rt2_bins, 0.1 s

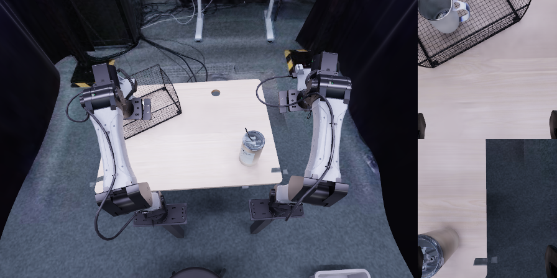R 275 -276 324, 50 -1 -87, 1 -100 2, 98. L 279 270 317, 47 -2 -88, -2 -100 1, 98. Camera -196 25 949, 49 0 -87, -5 -100 -2

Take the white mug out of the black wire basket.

0 128 128 128 128 128 128 0 132 130 122 128 130 138 0
